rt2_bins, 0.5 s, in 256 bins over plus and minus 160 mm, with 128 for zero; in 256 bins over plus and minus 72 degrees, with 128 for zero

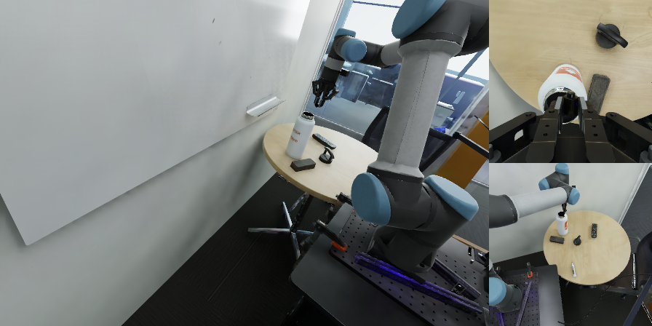R 429 513 295, 0 0 -100, -16 -99 0, 16. Camera -681 169 625, 71 42 -56, 61 -77 20

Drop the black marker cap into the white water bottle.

0 130 127 127 128 128 128 254
